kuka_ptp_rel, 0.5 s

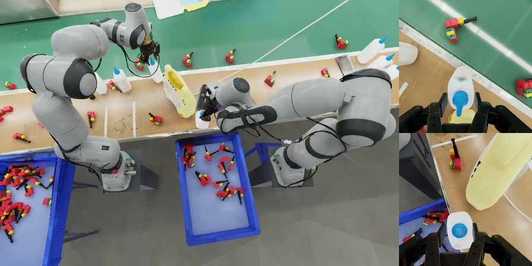R joints 42 -6 25 -150 32 167 -40, 225 -4 181, 9 41 -91, 97 -23 -1, 51. L joints -7 15 -14 -115 4 129 -63, 563 279 181, 1 -1 -100, 65 -76 1, 53. Camera -221 25 1179, 32 -1 -95, -3 -100 0

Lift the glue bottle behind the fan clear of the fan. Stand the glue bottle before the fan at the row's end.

R: GRIP(11.7)
L: PTP_REL {A1 -0.02, A2 0.22, A3 0.04, A4 0.19, A5 0.07, A6 -0.03, A7 -0.09}
L: GRIP(12.1)
